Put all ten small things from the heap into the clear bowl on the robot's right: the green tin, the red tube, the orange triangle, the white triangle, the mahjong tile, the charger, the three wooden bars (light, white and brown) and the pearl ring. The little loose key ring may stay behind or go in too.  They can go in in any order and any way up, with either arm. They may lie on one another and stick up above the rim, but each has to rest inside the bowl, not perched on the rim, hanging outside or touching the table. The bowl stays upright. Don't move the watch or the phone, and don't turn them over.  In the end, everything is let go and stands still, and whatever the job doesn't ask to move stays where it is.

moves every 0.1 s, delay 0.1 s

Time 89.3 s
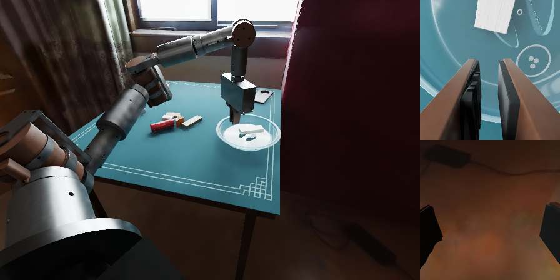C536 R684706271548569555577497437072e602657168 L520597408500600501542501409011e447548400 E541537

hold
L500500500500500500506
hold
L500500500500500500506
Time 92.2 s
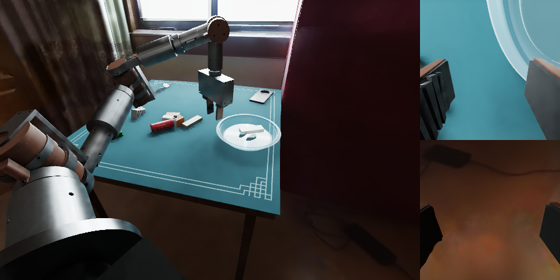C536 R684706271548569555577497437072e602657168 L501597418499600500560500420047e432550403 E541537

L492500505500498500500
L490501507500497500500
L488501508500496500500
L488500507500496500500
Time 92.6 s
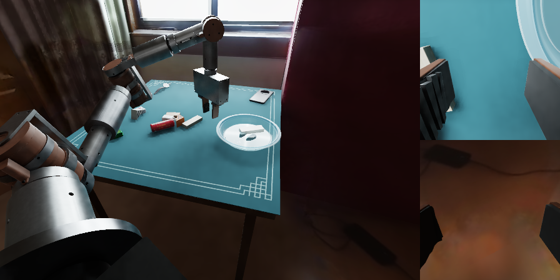C536 R684706271548569555577497437072e602657168 L497597421499600500563500422047e428550403 E541537

L488500507500496500500
L488500507500496500500
L489500507500497499500
L490501506500497499500
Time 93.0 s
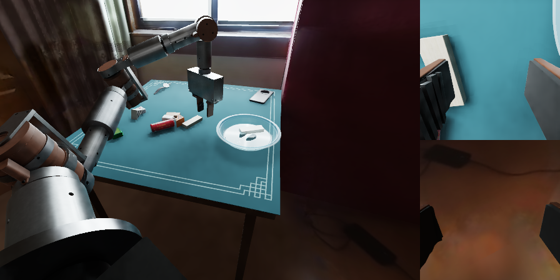C536 R684706271548569555577497437072e602657168 L492597424499600500567500426047e424551403 E541537

L492501505
L493500505500498500500
L493500504500497500500
L493501504
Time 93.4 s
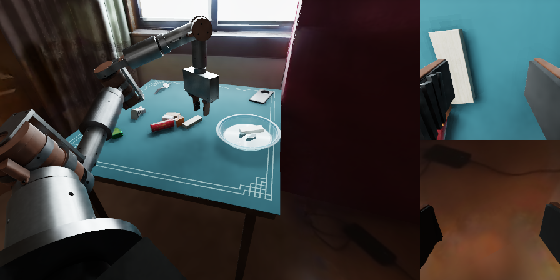C536 R684706271548569555577497437072e602657168 L489597426500600500570500428047e421552403 E541537

L494501504500498500500
L495501503
L495500503500499500500
L495500503500498500500
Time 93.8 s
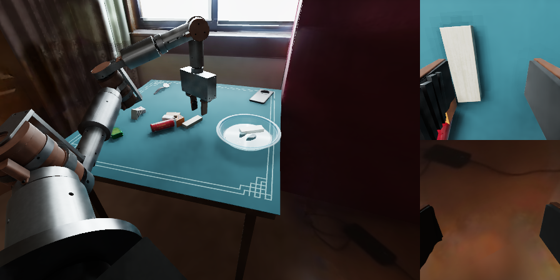C536 R684706271548569555577497437072e602657168 L486597427500600500571500430047e420552403 E541537

L496500502
L497500502
L497501502
L497501502500499500500
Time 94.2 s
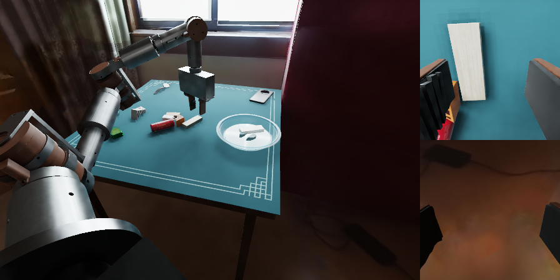C536 R684706271548569555577497437072e602657168 L485597428500600500573500431047e418553403 E541537

L497500502
L497500502
L498500502500499500500
L498500501
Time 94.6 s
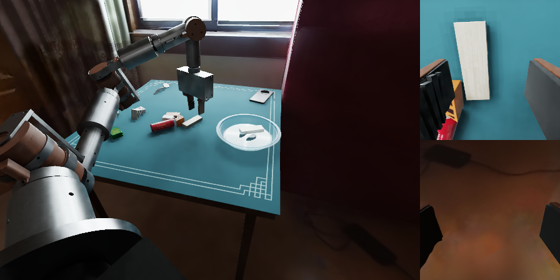C536 R684706271548569555577497437072e602657168 L484597429500600500573500432047e418553403 E541537

L498500501
L497500502500499500500
L497500502
L498501501
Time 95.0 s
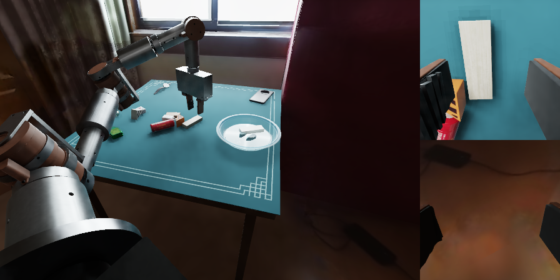C536 R684706271548569555577497437072e602657168 L483597429500600500574500433047e417553403 E541537

L498500501500499500500
L497500502
L498500501
hold
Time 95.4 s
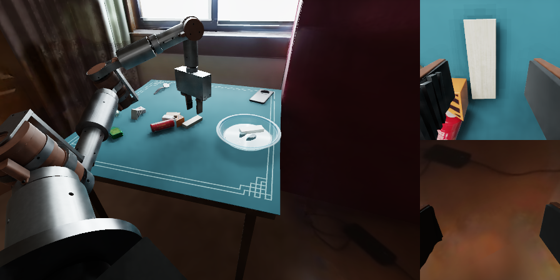C536 R684706271548569555577497437072e602657168 L482597430500600500575500434047e416553403 E541537

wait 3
L498505502
L496510505500499501500
L496509504
L498510501
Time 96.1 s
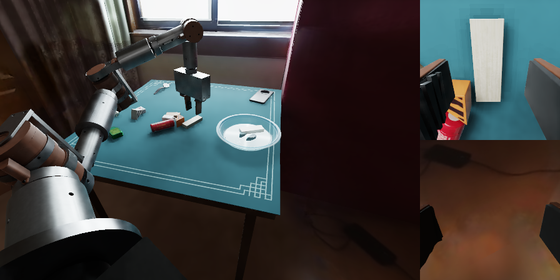C536 R684706271548569555577497437072e602657168 L481599431499600500576501435047e415554403 E541537

L499513500
L499514500
L500514500
L500514500
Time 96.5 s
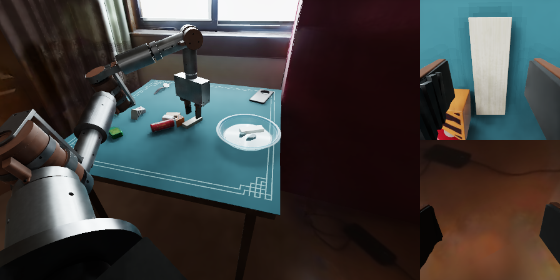C536 R684706271548569555577497437072e602657168 L480604431500600500575501434047e414556403 E541537

L499509500
L499506500500500500492
L500507500500500500492
L500506500500500500489
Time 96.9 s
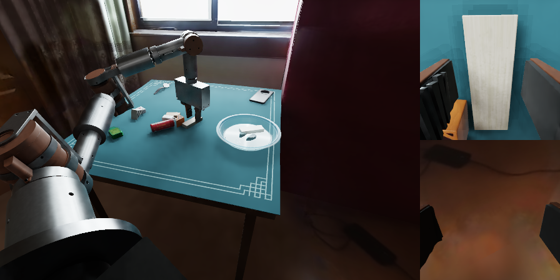C536 R684706271548569555577497437072e602657168 L480608431500600500575501434042e413557403 E541537

L500503500500500500491
L500501500500500500484
L500500500500500500484
L500500500500500500484
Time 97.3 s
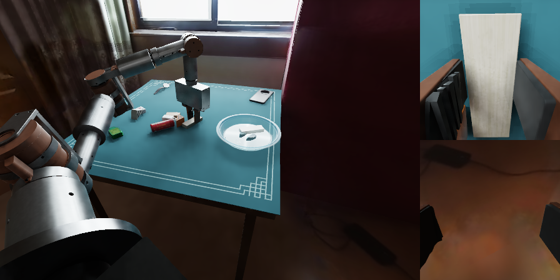C536 R684706271548569555577497437072e602657168 L480609431500600500575501434030e413558403 E541537

L500501500500500500492
L500500500500500500492
L500500500500500500492
hold
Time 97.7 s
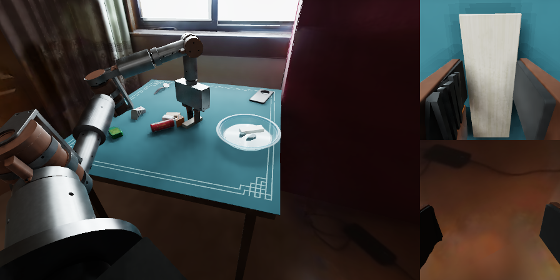C536 R684706271548569555577497437072e602657168 L480609431500600500575501434030e413558403 E541537

L500497500
L500493500
L500489500
L500486500
L501485500
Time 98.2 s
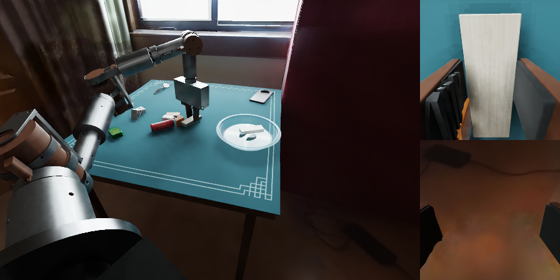C536 R684706271548569555577497437072e602657168 L479607432499600500576501435030e413557403 E541537

L501486500
L501486500
L501485500
L501490500
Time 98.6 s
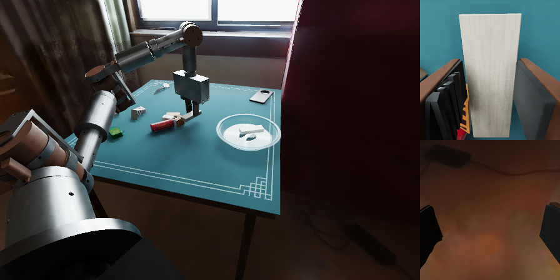C536 R684706271548569555577497437072e602657168 L480601432499600500576501435030e415555403 E541537

L500496500
hold
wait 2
L509500497500503500490e507498501
L532498488500509500490e525495502
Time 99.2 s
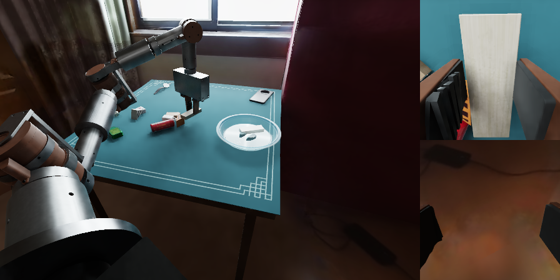C536 R684706271548569555577497437072e602657168 L480599431499600500575501434030e417553403 E541537

L560496474500517500490e547491501
L581497459501523500490e564488498
L588499445501527500490e572487492
L585501436500527500490e573489485
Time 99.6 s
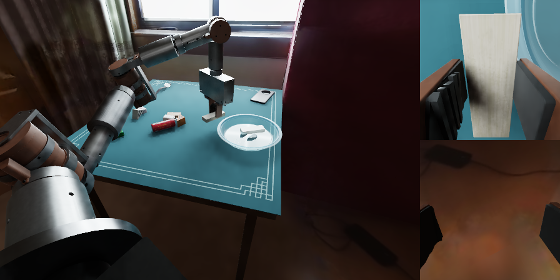C536 R684706271548569555577497437072e602657168 L507597419500600501555501416030e436550402 E541537

L573503436499524500490e566491481
L556504444500520501490e553493481
L533503464500512501490e533496487
L512501485500505500490e512499495
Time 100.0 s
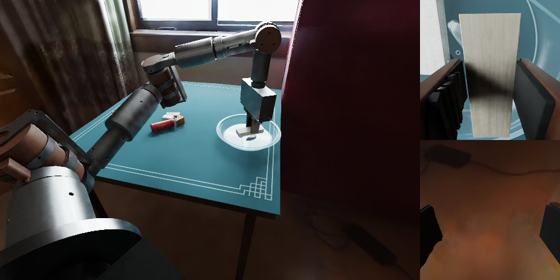C536 R684706270548569555577497437072e602657168 L536598395500600500525500403030e461546396 E541537

L501500498
hold
hold
hold
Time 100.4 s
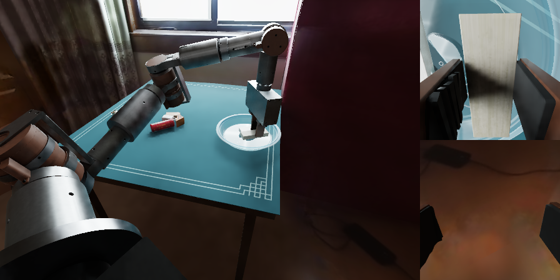C536 R684706271548569555577497437072e602657168 L537599393500600500523500403030e463546395 E541537

hold
L501506500
L501512500
L500515501
L499514501
L499512500
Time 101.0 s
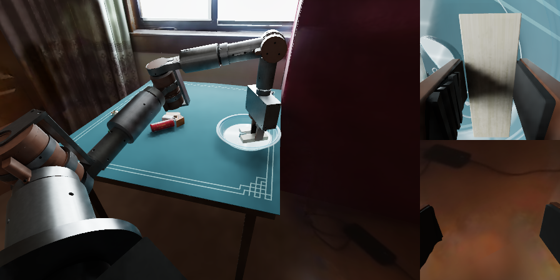C536 R684706271548569555577497437072e602657168 L538603393500600500522500402030e463548395 E541537

L500509500
L500507500
L500506500
L499504501499500500514
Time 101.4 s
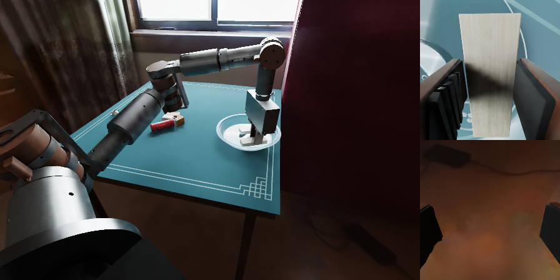C536 R684706271548569555577497437072e602657168 L538607393500600500522500402030e463550396 E541537

L499502501499500500507
L500500500
hold
hold
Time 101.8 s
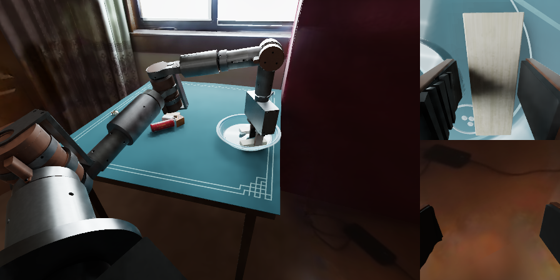C536 R684706271548569555577497437072e602657168 L537608393500600500522500403037e462551396 E541537

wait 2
L500494500
L500488500
L500486500
L500486500
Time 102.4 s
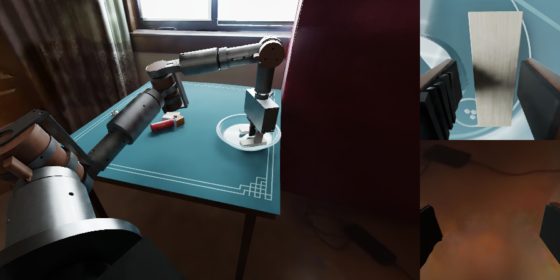C536 R684706271548569555577497437072e602657168 L537605394500600500523500403037e462550396 E541537

L501486500
L501488500
L500493500501500500514
L500496500500500500514
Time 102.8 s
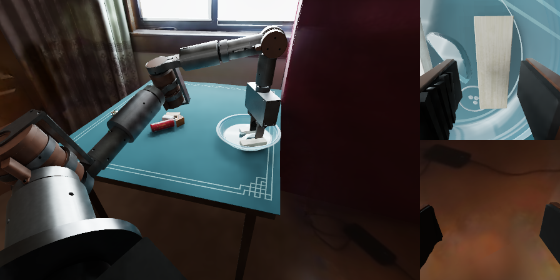C536 R684706271548569555577497437072e602657168 L537600394500600500523500403042e463547395 E541537

L500498500
hold
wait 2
L495499503e496500502
L481497514500498500500e482501508
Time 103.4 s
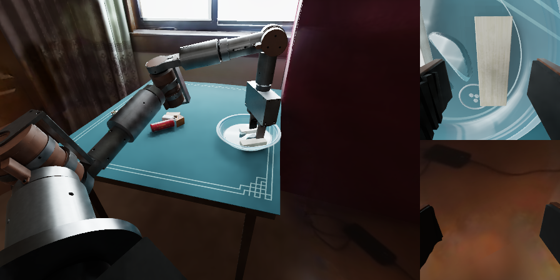C536 R684706271548569555577497437072e602657168 L537599394500600500523500403051e462547396 E541537

L462495527500496500500e464504514
L443493536499495500500e447507518
L428493540499494499500e433510517
L416495539500492499500e422513513
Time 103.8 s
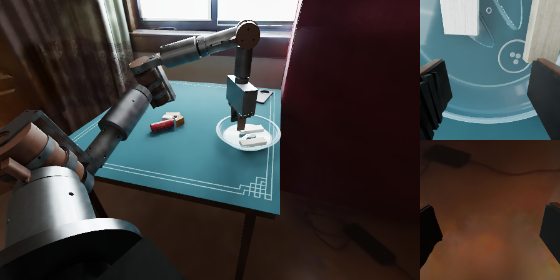C536 R684706271548569555577497437072e602657168 L518597405499600499528499404051e445549400 E541537

L408497534500491500500e418515506
L406499527500492500500e417517498
L409501519500492499500e420518491
L416502511501492499500e428518485
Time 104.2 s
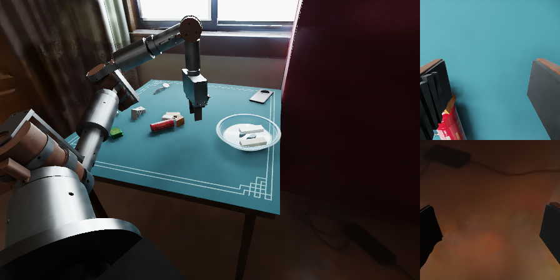C536 R684706271548569555577497437072e602657168 L479596417500600499538499408051e413555402 E541537

L428503505501493500500e441516483
L446504501500495500500e457512485
L469502499500497500500e475507490
L489501499e491503496
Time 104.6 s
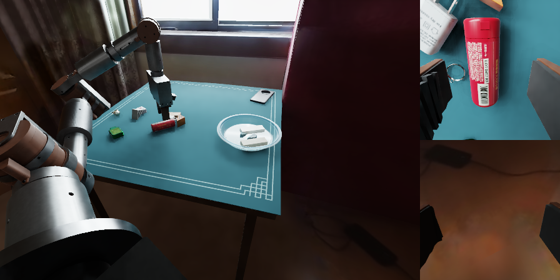C536 R684706271548569555577497437072e602657168 L452597419499600500546500411051e390560396 E541537

hold
hold
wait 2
L500504502
L501509503
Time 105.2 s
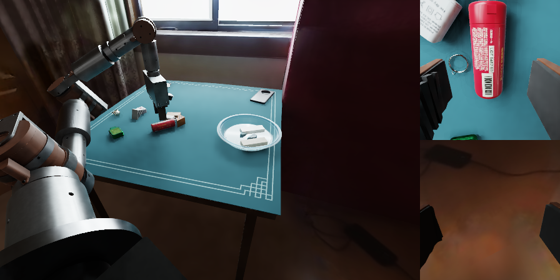C536 R684706271548569555577497437072e602657168 L451597419500600500547500412051e388561395 E541537

L501512502
L500514500
L499515500
L499515500
